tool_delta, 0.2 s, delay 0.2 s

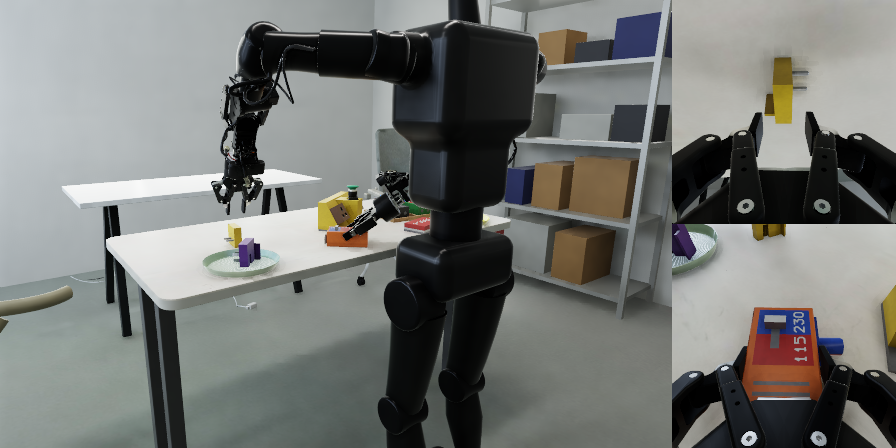R 30 338 1293, -82 58 7, 8 0 100, 69. L -279 259 1259, -19 91 36, -89 0 -46, 41. Camera 369, 0 23 97, 100 0 0

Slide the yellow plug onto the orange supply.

R500500500500500500460 L501500529500500500501
